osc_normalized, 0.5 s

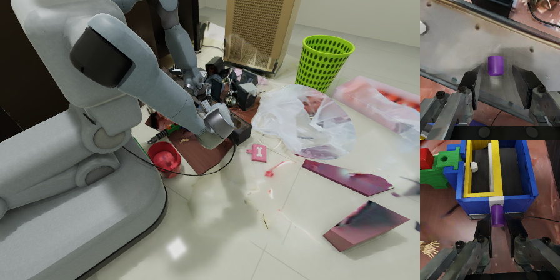R 408 101 40, -4 67 -75, 100 7 1, 15. L 547 151 105, 46 21 -86, 42 -91 1, 38. Camera -97 -660 893, 43 53 -74, 77 -63 0

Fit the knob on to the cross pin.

[0.000, 0.000, 0.000, 0.000, 0.000, 0.000, 1.00, 0.006, 0.001, -0.011, 0.000, 0.000, 0.000, 1.00]
